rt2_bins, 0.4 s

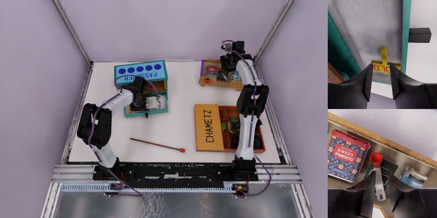R 604 -320 88, 61 10 -78, 24 -97 7, 25. L 358 210 66, 27 -10 -96, -96 -1 -27, 33. Camera -159 29 954, 49 3 -87, 1 -100 -2

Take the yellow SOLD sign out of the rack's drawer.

0 128 128 128 128 128 128 185 129 129 121 128 130 130 159
